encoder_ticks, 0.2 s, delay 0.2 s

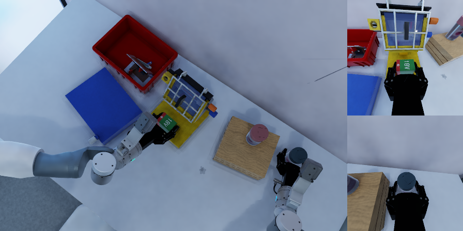R joints 74 34 -108 -35 98 0 10, 739 -352 43, 85 17 -50, 19 -98 0, 61. L joints -47 25 71 -92 -72 13 53, 585 32 72, 88 -15 -46, -15 -99 3, 56. Camera 383 -143 1030, 23 17 -96, 60 -80 0
2891,2435,820,1647,3167,2049,2158,61,1509,2337,2857,999,1234,2194,2647,56

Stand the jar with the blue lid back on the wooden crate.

2889,2435,820,1648,3167,2049,2157,62,1509,2336,2856,998,1234,2194,2647,17
